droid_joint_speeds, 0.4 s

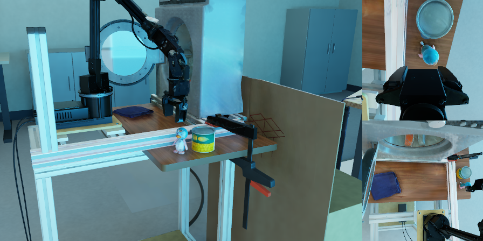R joints -50 5 35 0 50 -59, 163 -197 107, 0 1 -100, 15 -99 -1, 50. Camera -184 -992 355, 40 87 -29, 91 -42 1

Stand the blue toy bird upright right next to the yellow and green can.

[0.03, -0.14, 0.00, 0.00, 0.14, 0.03, 0.00]
